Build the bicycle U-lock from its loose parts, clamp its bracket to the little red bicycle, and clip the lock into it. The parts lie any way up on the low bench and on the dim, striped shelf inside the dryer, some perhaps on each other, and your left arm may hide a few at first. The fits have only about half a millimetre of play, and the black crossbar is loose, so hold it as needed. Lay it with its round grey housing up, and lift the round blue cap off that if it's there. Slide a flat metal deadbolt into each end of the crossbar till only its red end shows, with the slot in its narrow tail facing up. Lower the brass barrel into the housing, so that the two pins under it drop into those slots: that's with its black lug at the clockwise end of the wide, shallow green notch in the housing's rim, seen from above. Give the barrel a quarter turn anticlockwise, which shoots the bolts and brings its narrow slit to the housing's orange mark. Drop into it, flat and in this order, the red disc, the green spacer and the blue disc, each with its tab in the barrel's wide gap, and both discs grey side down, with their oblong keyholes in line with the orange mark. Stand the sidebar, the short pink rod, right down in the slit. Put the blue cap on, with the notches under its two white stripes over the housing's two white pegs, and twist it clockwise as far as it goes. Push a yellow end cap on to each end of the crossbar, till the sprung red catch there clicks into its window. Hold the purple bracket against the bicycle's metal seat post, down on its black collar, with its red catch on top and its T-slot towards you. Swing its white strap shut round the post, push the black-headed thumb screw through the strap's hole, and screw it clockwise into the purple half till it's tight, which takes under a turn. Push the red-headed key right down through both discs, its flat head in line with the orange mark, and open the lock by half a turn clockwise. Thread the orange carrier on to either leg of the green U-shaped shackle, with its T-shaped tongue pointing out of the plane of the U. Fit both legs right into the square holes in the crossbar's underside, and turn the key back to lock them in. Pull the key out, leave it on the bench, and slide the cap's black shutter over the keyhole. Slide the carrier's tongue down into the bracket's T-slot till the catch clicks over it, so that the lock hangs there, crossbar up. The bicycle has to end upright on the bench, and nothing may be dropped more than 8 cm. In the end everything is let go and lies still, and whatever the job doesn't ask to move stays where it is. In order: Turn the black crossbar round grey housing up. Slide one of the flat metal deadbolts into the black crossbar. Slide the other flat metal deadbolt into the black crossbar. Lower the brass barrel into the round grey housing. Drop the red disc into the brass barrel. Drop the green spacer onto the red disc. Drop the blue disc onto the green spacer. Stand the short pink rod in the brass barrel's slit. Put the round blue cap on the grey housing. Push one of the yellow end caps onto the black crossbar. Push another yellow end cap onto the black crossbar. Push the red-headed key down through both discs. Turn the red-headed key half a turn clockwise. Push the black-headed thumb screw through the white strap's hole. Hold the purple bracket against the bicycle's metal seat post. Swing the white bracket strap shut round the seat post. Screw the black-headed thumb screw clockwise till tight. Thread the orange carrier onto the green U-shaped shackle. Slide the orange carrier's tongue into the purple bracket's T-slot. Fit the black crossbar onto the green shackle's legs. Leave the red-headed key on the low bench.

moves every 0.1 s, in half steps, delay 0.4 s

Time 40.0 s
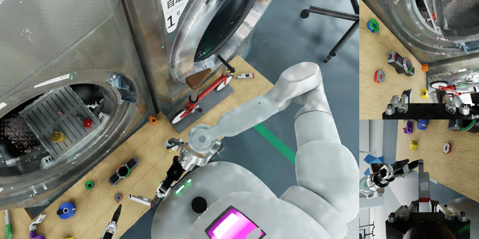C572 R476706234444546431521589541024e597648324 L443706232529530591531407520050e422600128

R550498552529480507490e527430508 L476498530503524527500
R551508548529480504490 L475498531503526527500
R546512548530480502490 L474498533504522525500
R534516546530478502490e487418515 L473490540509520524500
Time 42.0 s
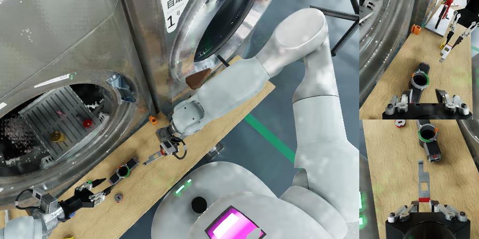C572 R480726286468592479451503587024e574606334 L430712255552574544582472450050e423643136

Re467456489 L502510507502518515500
R505504504 L501502508502510510500
L500504506501510508500
Re471462488 L500510503501512511500
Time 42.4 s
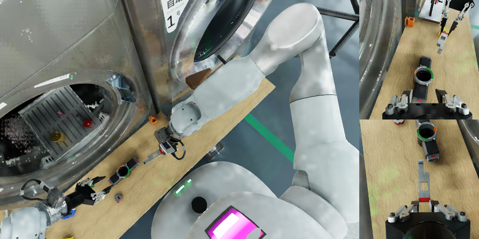C572 R479727287469593479450502587024e568601334 L429716255546581536576486436050e422644140

Re464452484 L503510505502514513500e492490509
L502510504502514513500e492490509
L493502505502508510500
L493496505
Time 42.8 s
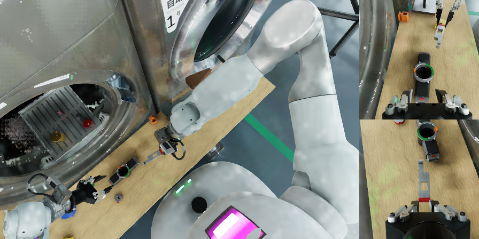C572 R480728287469593480449502586024e565597333 L429718255543584533571491430050e421644142

R497496500e481476491
Re483478493
hold
hold
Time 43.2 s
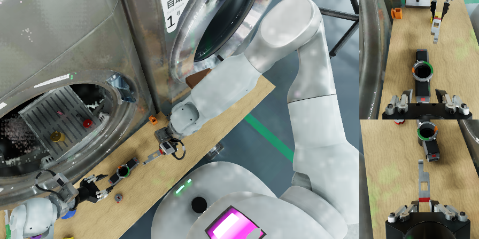C572 R480728287469593480449502586024e562593331 L430720256539587530565497424050e420643144

hold
hold
hold
hold
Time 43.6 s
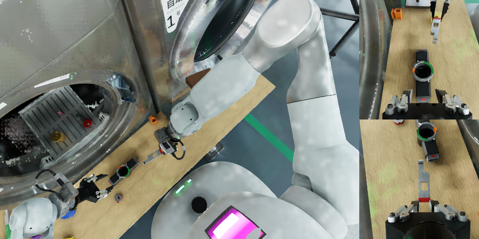C572 R480727287469593480450502586024e560591330 L429720256538587530565498424050e420643144

hold
hold
L506526505
L512552511
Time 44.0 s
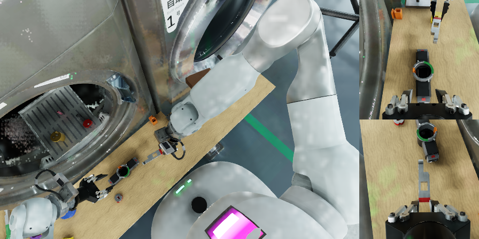C572 R480727287469593480450502586024e559590330 L429720256538587530565498424050e420644144

L520562510
Re484482491 L520558510
Re480478490 L513536506
R504504501 L509516502498500499471
L504504501500500500471
L504502501500500500479
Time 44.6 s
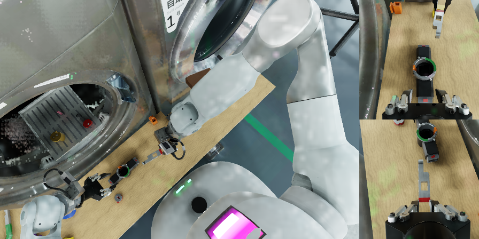C572 R479727287469593480450502587024e559590330 L430728258537587531565499424050e420646145

L503502500498500499485
L503502500498500499485
L503502500498500499485
L498502499500506500490
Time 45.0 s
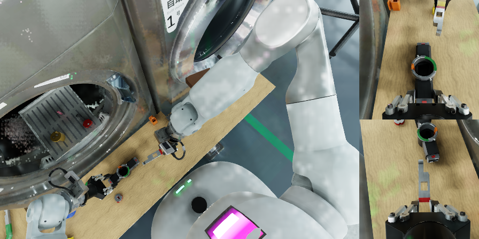C572 R480727287469593480450502586024e557588329 L431731258538587531565498424036e421648147

L497502497500512500490
R491512498 L494500498500512500490
R488524495 L491500498500510500490
R488526495 L491502498500508500490
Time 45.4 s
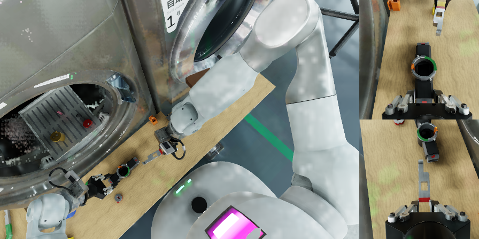C572 R480727287469593480450502586024e557588329 L431731258538587530565498424036e421648147

R489518498e474508496 L490502499500506500490
R490510499e480500496 L492502501
R494510500 L490502499499504502490
R493512499 L490502496499506502490
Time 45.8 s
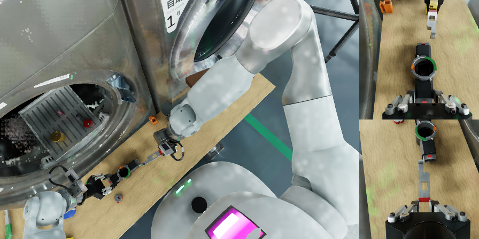C572 R479730287469593480450502586024e555589329 L431731258541587527559498419036e420649149

R493514496 L489500498499508502490
R491510498 L489502498499506502490
R493506499 L487500499500510500490
R496502502 L486500498500514500490e487486518
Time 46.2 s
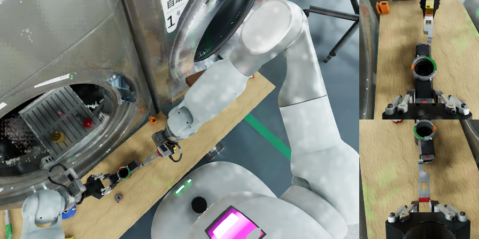C572 R477733286469593480450502586024e551590328 L431731258543587525555498416036e420649150

L487502499500508503490e489484512
L487500502
L489500501
L490500499
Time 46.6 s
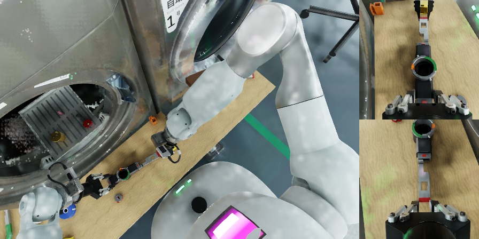C572 R476734286469593480450502586024e549592328 L430731257545587522548497412036e419649152

L490500499
L491500498
L494500498
L496500499
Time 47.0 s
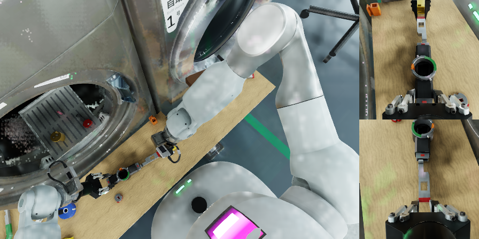C572 R476734286469593480450502586024e549592328 L430731257545587521546498411036e418648154

hold
hold
hold
hold
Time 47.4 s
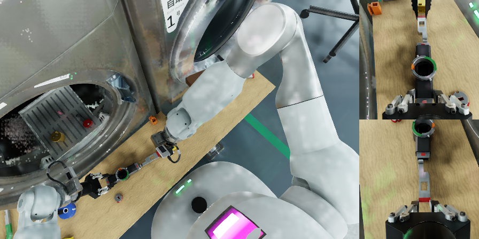C572 R476734286469593480450502586024e549592328 L429731257544587521546498411036e418647154

R497500495500504500490
R494500492
R491500486
R486500485
R478500486
R472498486
R468498482
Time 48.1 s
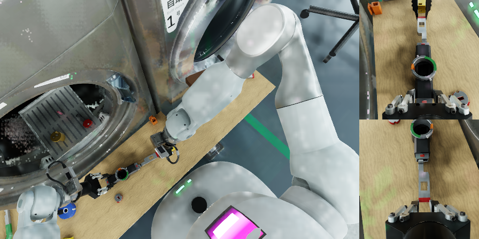C572 R475734285468593480451502587024e549593328 L429731257544587521546498411036e417647154

R466498481
R459498477
R456498475
R468498482
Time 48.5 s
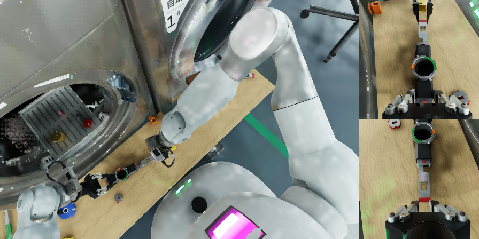C572 R471735282469593480452502587024e545594327 L429731257544587521546498411036e417647154

R475498486
R475498486
R475498486
R480498490
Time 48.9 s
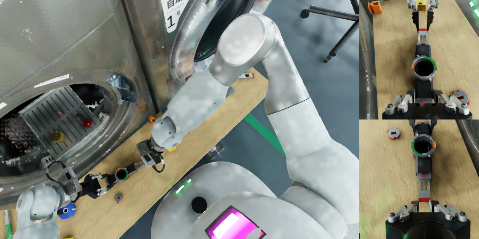C572 R464735279469593480451502587024e539596325 L429731257544587521546498411036e417647154

R485498492
R488498492
R485498492
R484498491
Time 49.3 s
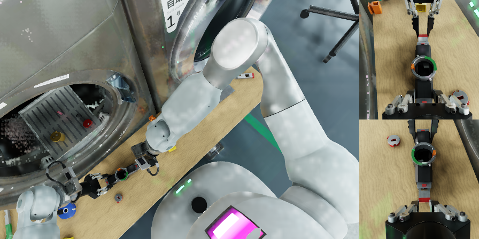C572 R460735276469593480451502587024e536597324 L429731257544587521546498411036e417647154

R484498491e493512499
R490500494e499510502
R494498498
hold
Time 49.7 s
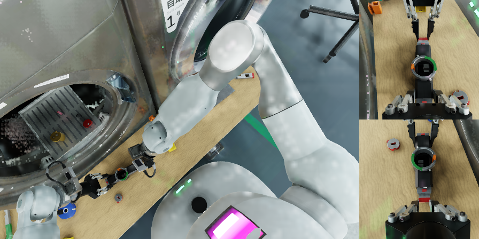C572 R457734275469593480451502587024e534597323 L429731257544587521546498411036e417647154

hold
R498498499500502500514 L500500500500500500514
R498498499500502500512 L500500500500500500514
R500500500500500500509 L500500500500500500512
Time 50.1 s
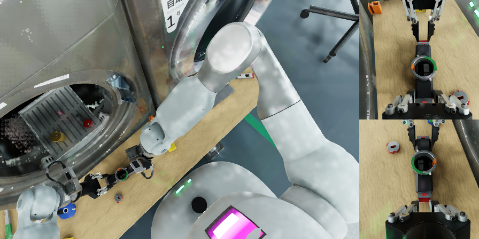C572 R456735274469593480451502587024e533599323 L429731257544587521546498411036e417647154

R504502501
R504502501
hold
hold
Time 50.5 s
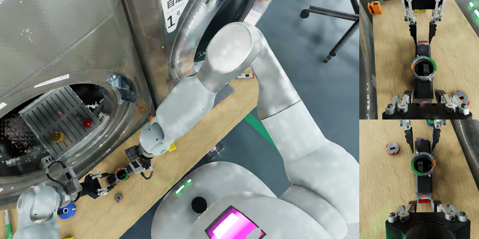C572 R455734274468593480452502588033e533598323 L429731257544587521546498411047e417647154

R510474504 L487476494
R517446507 L475452486
R526440491493500505500 L467448489506504511518
R536450468488500508500 L471458493511512523518
R544458459485502508500 L485472492513516527512
R540458455484502510500 L491480495515518529500e498462466
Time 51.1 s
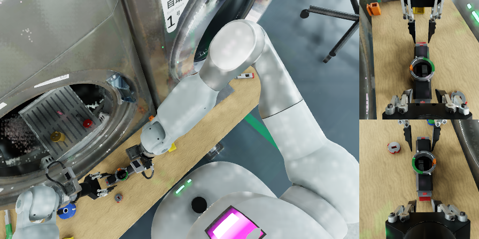C572 R457731275469593481452502588034e535596324 L429729256545587520546497411049e417646153

R544460456485502511500 L495488493513518530500e501464466
R546460460485502511500 L495488493513520530500
R558466474482502511500 L498488496515522529500
R563468489482504514500 L501494493514522526500
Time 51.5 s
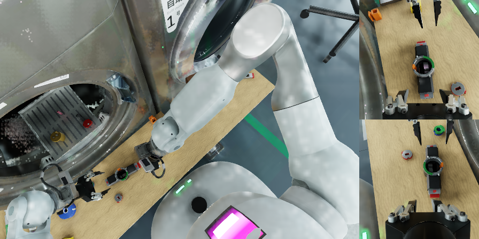C572 R463721269464589473452507588034e546591327 L425722256533591525537511408066e417641148

R566480513485506511500 L505496491514522523500
R564488527486506509500 L504500490513522525500
R560496544489508509500e630528500 L505502491511524523500
R557500550491508508500e631534493 L508502491513526522500
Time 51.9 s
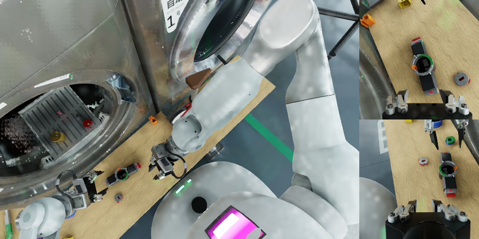C572 R473713262455582464452512587034e562591331 L424720256517593532518529406066e417636142

R553500552492510506500 L505502494514526520500
R550500552493508505500 L506504490513526519500
R552500553495508506500 L505504491511526521500
R550502558496510505500e611530462 L506504490511526521500
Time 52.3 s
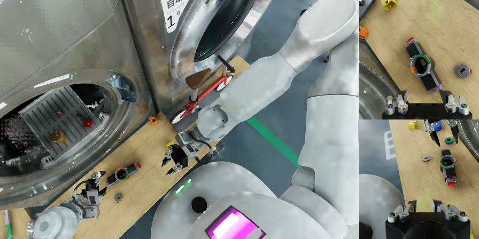C572 R485711267448575458453516587034e585594331 L425719257506591540495541409066e419632137

R553504555496510505500e610536453 L508504491513526519500
R549500556498510506500 L506506490511526518500
R549500556497510503500 L505506491511526518500
R550502555497510503500 L505506494511526521500
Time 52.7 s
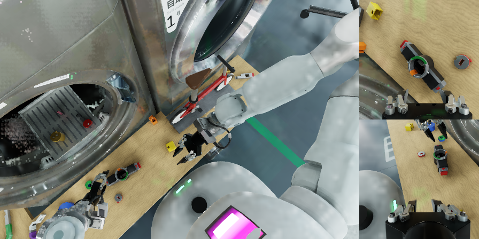C572 R496711276444571457455518588034e607597326 L427719257501587550470548417066e421629132

R553504555499510504500e592554429 L507508492511526521500
R553504555497510503500e587560422 L508506494511528518500
R548498558499512504500 L505506491508528518500
R544492568503512505500 L499506492508528518500
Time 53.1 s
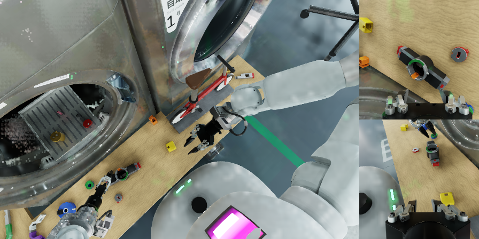C572 R506711286440568458459518589034e626604316 L428719258500581559447550431066e422625129

R549496559500510503500 L500506494508528518500
R549500559500510503500 L497508495507528519500
R549500559502510501500 L501506496505530518500
R550500558503508500500 L501506496504530517500
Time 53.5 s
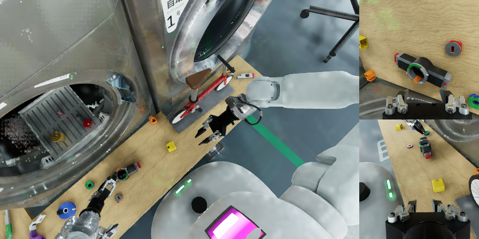C572 R517711296437566460463519591034e642614302 L430719258503575566427547450066e423623127

R552500556504508498500 L498502499503530518500
R555500556504508498500 L499502502503530518500
R553500555503508497500 L500500506501532517500
R553500558504508495500e509490484 L499500504500532516500
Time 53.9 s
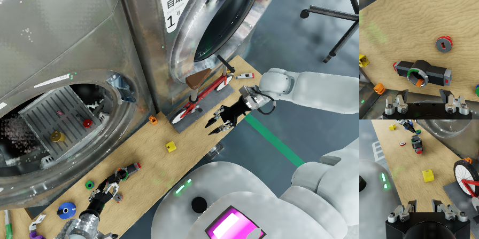C572 R526711304434566463467519592034e649619292 L432720258508571570413539469066e423623127

R553500555505508494500e506486487 L496496510501532517500
R550496558507506492500 L496496510501532517500
R552498556507506492500 L499496510500532516500
R555500556505508494500 L499496510498532517500
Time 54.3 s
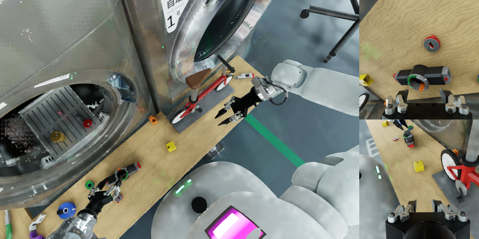C572 R539711316434568468472517594034e653621285 L433721257516572567404527495066e423624128

R554502553505508494500 L499494513497530519500
R554502553507506492500e503484497 L502494513495530517500
R554500553505506491500e500480503 L502492513494532519500
R552494556507506492500 L501494514491530519500
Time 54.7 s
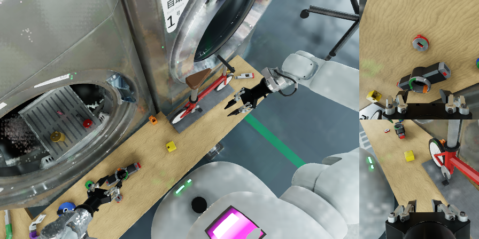C572 R549711326436572473476515596034e654620282 L434721258524575561403515519066e421626131

R552496556507504492500 L501490517491530519500
R556500552505506491500 L503490518491530519500
R554502553505506488500 L501490520488528519500
R553500552506504487500e494478516 L504490520487528521500
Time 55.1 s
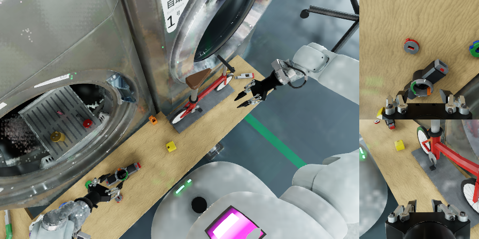C572 R561711336439576478481513597034e655618281 L435721258527582550409504541066e418629137

R553500552506504487500e491476519 L504486522487528521500
R548494558506504487500 L506486521487526521500
R550496555506502487500 L503486524486526522500e470468583
R552498553505502486500 L506486521484528521500e469456590
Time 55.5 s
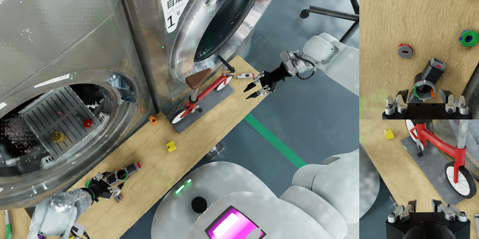C572 R572712345444581483485511598034e654617281 L435722258524590536420498559066e414631146

R552500553506504484500 L495476530487528523500
R549500554506504484500 L494476532489526525500
R547500552505502483500e485482529 L499482526486528525500
R546502557506504481500e481480534 L492476530486528525500
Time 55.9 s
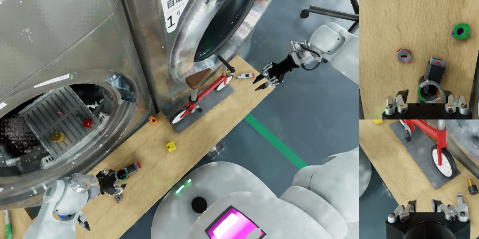C572 R583712356452587487488508599034e653614285 L438723257517597518433498574066e410628159

R524502569509504481500 L493480529494516516500e502396598
R510510570507502480500 L494484524501506508500e505412561
R487522555505500483500 L479474524505504510500
R473526540503500487500 L488482519505502504500
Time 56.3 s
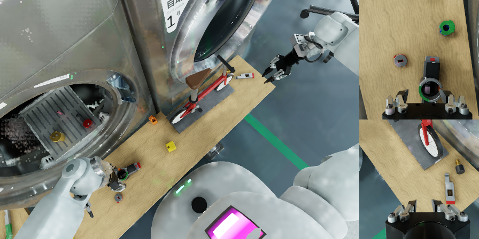C572 R595713365464593491491507599034e650613289 L438722259505600504449499586066e406617177

R475526526501500490500 L496498502e505470515
R485516514 Le506462521
R493518508 L491492508
R499522504 L496494507
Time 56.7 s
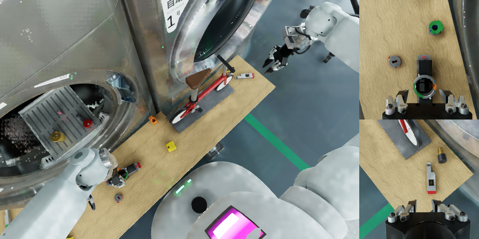C572 R596715378476597496494503600034e645612298 L438720262500600502453498588066e406605188

R497522500
R496518502501500498500 L500504497e510458525
R496516502 Le512452529
R496516499 L492490506
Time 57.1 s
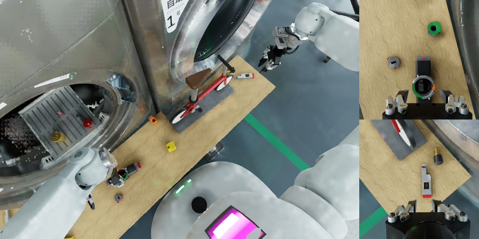C572 R593719380479598496494503600034e642612302 L438719262499600503453498588066e407601190

R496516499 L499496504
R496514502 L502504494
R497508500 L502504494e510472519
R497504500 Le508472518
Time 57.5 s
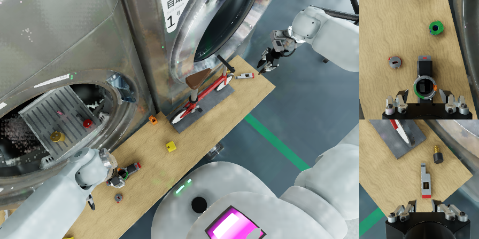C572 R593723381479598497495502600034e641612304 L438720262500600502453498588066e408596192

L496496505
hold
hold
hold
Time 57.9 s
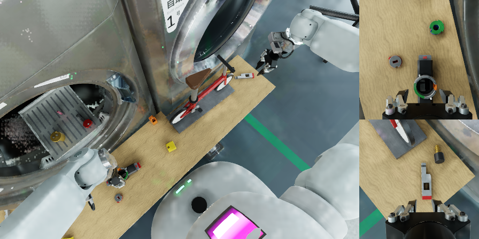C572 R593725381479598497495502600034e640612304 L438720262500600502453498588066e409594194

hold
hold
hold
hold
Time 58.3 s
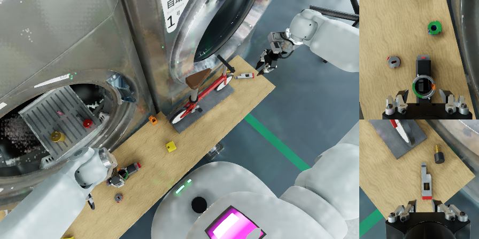C572 R593725380479598497494502600034e640612305 L438720262500600502453498588066e409593194

R500518506 L498518499
R499532510 L498532499
R501534508 L500538494
R499522507 L501530493e509492529
R500518503 L501524496e512484532
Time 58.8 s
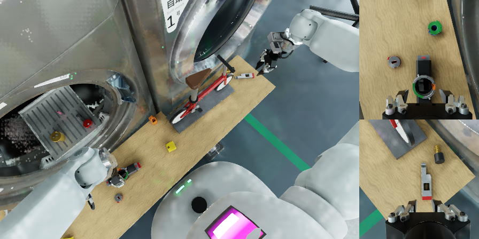C572 R592726381479598497494502600034e640613305 L438720262500600503453497588066e409593195

R499518502 L495514503
R498516499 L498512506
R497514500 L501516498
R499514502 L503518497e509490526
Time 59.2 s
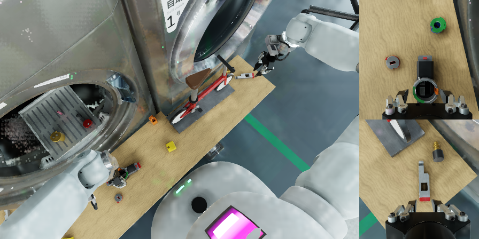C572 R592731382479598497494502600034e637613308 L438727261501600502452498588066e409594198

R500514500 L501518496e513484530
R500512500 L496510502
R500506500498500499475 L498502506500502503471
R500502500498500499475 L500502500499502502471
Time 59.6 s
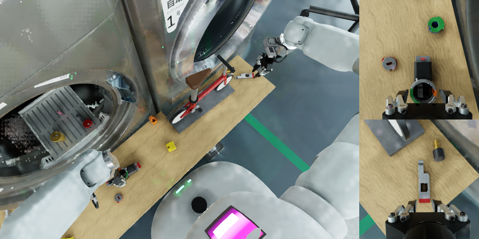C572 R592734382479598497494502600034e636614309 L437729262500600503453498588066e410593201

R500500500500500500482 L500502497500500500479
R500500500501500498486 L500502497500500500484
R500500500501500498486 L500502497500500500484
R500498500500500500486 L500502497500500500484
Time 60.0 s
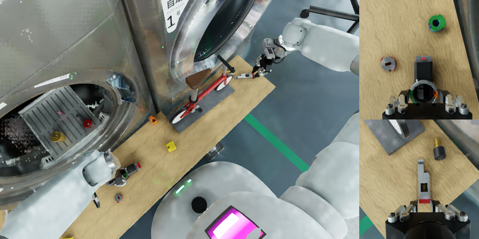C572 R592736382480598496494503600026e635614310 L437731262500600502453498588056e412592204

hold
hold
hold
hold
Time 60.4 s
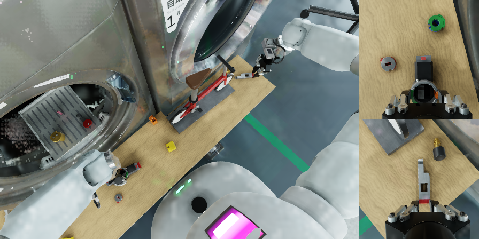C572 R592736382480598496494502600024e635614310 L437731262499600503454497589054e412592204

L504500498498484499490
L510498498498466499490
R492484488496492502490 L513498501500460500490e499506502
R486466474493482505490 L516498503500462500490e502500507
R476466463491474508490 L516496503500464500490
R474476453488468508490 L517496505500464500490
R473484449489464506490 L514496505500464500490e516474527
R469484451491464508490 L513494506502466501490e515474529
